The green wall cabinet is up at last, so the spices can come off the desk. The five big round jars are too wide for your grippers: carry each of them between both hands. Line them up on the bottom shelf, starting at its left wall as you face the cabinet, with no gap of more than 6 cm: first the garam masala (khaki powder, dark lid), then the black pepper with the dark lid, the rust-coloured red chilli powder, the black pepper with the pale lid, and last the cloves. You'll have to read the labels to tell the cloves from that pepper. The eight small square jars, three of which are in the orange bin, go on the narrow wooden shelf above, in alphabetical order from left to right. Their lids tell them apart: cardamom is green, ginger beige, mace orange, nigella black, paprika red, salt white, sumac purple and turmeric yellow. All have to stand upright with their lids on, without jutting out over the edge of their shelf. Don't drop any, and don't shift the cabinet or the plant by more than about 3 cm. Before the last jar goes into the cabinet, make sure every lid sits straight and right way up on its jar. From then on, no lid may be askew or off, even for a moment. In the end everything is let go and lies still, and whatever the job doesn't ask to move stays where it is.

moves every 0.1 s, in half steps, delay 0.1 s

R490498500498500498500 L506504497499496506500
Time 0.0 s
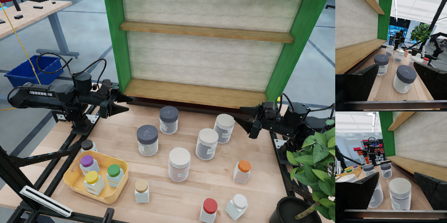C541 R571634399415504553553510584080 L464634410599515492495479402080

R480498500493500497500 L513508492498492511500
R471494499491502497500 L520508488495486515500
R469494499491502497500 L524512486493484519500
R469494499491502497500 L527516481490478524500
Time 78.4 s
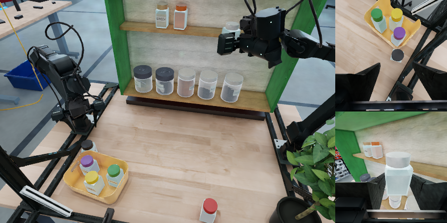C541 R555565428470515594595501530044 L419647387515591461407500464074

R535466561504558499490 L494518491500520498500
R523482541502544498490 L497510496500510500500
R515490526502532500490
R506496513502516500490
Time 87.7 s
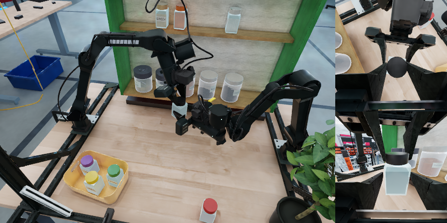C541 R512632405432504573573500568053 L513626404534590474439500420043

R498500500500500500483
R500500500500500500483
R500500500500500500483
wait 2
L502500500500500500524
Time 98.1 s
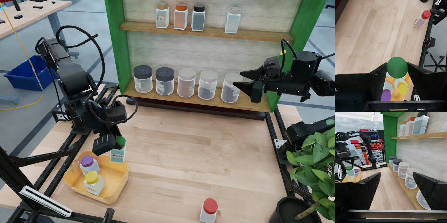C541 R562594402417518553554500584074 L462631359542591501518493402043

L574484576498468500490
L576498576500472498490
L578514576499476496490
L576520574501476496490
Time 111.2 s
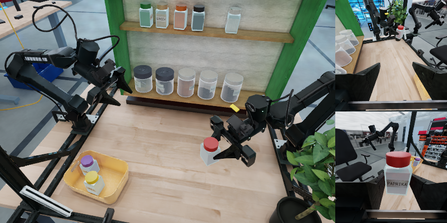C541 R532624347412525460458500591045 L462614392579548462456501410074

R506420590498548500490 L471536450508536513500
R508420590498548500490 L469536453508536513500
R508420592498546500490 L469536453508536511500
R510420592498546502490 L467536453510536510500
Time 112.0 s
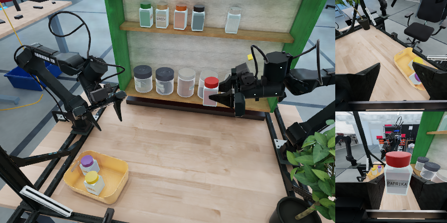C541 R534593383406524522523500597045 L449630373544566438418501443074

R515430595499550504490 L465540451511536506500
R517430597501550504490 L463542452513538506500
R517432599501552504490 L465544449513538506500
R519436598501554504490 L464546447515540505500
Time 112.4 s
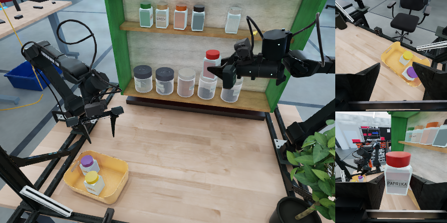C541 R536579402419522554555500583045 L442638364524573435406500466074

R522436600501558506490 L469542451513538502500
R522438600503560504490 L472540456513538502500
R523444599503566504490 L480534465511532502500
R526448601503570506490 L485530470510526500500
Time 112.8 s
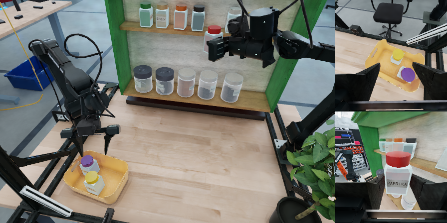C541 R539567423446518582584499555045 L436646355505579438400500492074

R526460589505568505490 L492522479508518499500
R523470575505564503490 L495516485504514499500
R515484550504548501490 L501508494502508500500
R512490534504534501490
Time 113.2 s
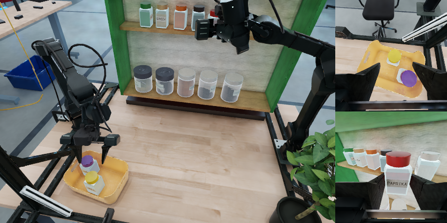C541 R543560440488514598599500513045 L434651351497581442400500504074

R505496515502516500490
R503498504
hold
hold
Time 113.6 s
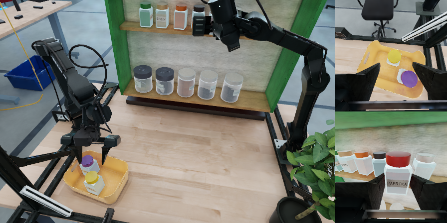C541 R543560443498513599600499502045 L434651351497581442400500505074

hold
hold
R505498517500506502490
R509500537500510502490
R514500554500514500490
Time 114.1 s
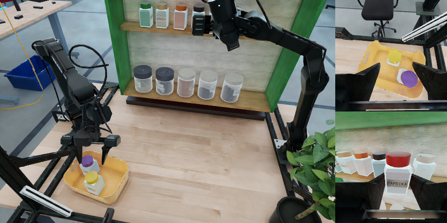C541 R544559445501512599600500499045 L434651351497581442400500505074

R515502562500516500490
R514504554500514500490
R509508541500512500490
R501514520
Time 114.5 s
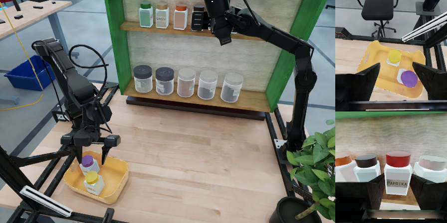C541 R546560457511512599599500489045 L434651351497581442400500505074

R501514508
R500512502500500500514
R500504500500500500511
R500502500500500500508
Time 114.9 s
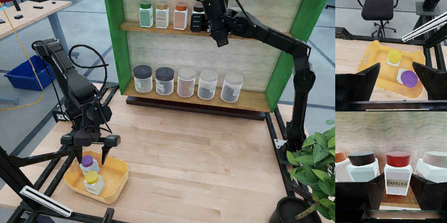C541 R547563458512512598599500487051 L434651351497581442400500505074

hold
hold
hold
hold
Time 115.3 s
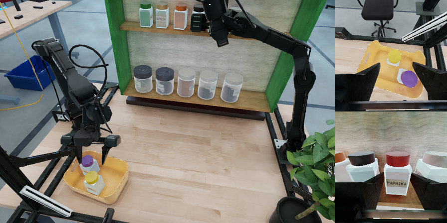C541 R547563458512512598599500487055 L434651351497581442400500505074

R498498486 L501508494500502500500
R493498471 L500516488500506500500
R493496461500498500500 L500528476500510500500
R495496458500496500500 L500538467500514500500
R497500448496478501500 L501540469500512500500
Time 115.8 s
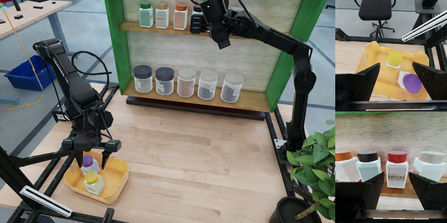C541 R546562453511512599599499489055 L434655348494582442401500510074

R499504437494462501500 L497536472500512500500
R505524424494446501506 L497526480500508500500
R509540411494440499506 L498518486500506500500
R519552409494440499512 L499508492500502498460
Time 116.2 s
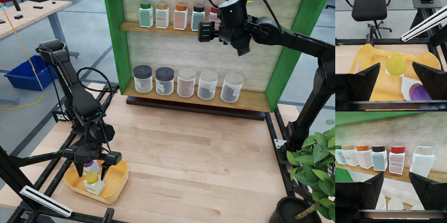C541 R547565439484517597599500517058 L434661343490582443401499517074

R525556412496442499509 L499504496500502500460
R528562418500446498510 L500502498500500500464
R529566420502448498506 L502500500500500500483
R531566423502450500500 L500500500500500500484
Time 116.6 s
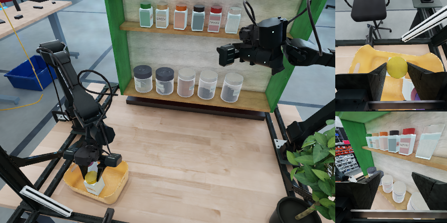C541 R553577421448520583585500553072 L434662342489581443402500518043

R532566425502450500500 L500502502500500500484
R529562434504456499500
R526556439504460501500
R519540456503472504500
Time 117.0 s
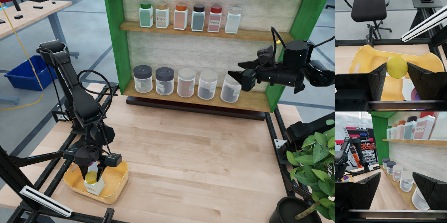C541 R559589407424519562563500577073 L434662342489581443402500518043

R513528469502480502500
R506512487502490500500
R501504496
hold
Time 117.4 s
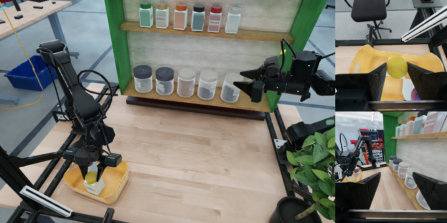C541 R562594402417518553553500585073 L434662342489581443402500518043

hold
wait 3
R491506493 L500486500
R484510489 L500474500
R473520482500504498500 L508454501503502493490
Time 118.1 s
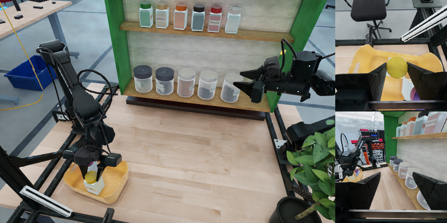C541 R561594401416517552553500585073 L434661343489582443402499518043

R463526476 L514440502508504486490
R456530471500506498500 L535426512512500486490
R452534470500506498500 L552418521510494488490
R451534466500508500500 L571422534507484491490
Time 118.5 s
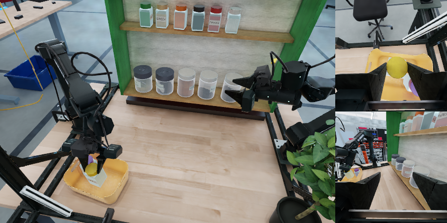C541 R553600395418519555555498583073 L438649345494586449402504519043

R451536466500510500500 L578432541505478493490
R451536462500510500500 L585440546502472498490
R449538462500510500500 L588446550500470500490
R449536462501512504500 L588452552498468500490
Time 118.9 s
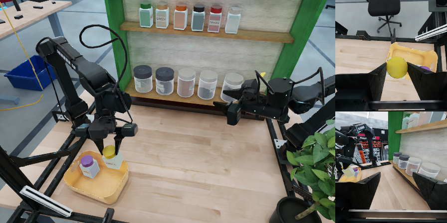C541 R544607388422518560560497580073 L454637353505587452400507503043

R449538462503514504500 L589456554496466501490
R449538464503516506500 L589460556496466501490
R447536467503518506500 L589462557494466501490
R451534476503522506500 L590464559494466499490
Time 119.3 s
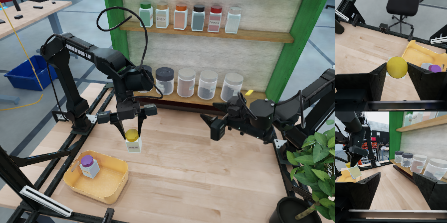C541 R533615380428515568568497573073 L472629364515587453402506479043

R454528484503522508500 L590464559494466499490
R463522498503522508500 L590466559492466499490
R469516507503520508500 L588466562492466499490
R478510514503516506500 L590468563492464499490
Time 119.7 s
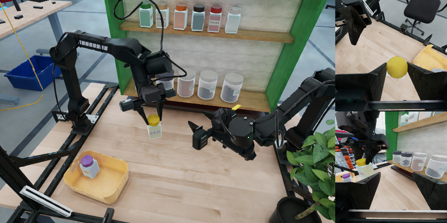C541 R525620378438509578578499562073 L490623376526585454410504456043

R486504513501512504500 L588470562492466499490
R493502507500506500500 L583472557492470499490
L574476552492472499490
L556480539494478499490
